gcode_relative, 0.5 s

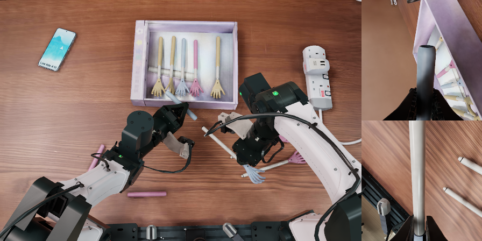R 182 -120 124, -31 22 -93, 64 -67 -37, 8. L 323 24 119, 68 -64 -36, -10 41 -91, 11. Camera 40 30 906, 30 0 -95, -2 -100 -1

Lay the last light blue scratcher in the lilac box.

T1 G91 G1 X0.0 Y0.0 Z0.0 A0.0 B0.0 C0.0 S0.0
T2 G91 G1 X-4.8 Y-4.6 Z1.6 A-0.3 B-0.1 C0.3 S0.0
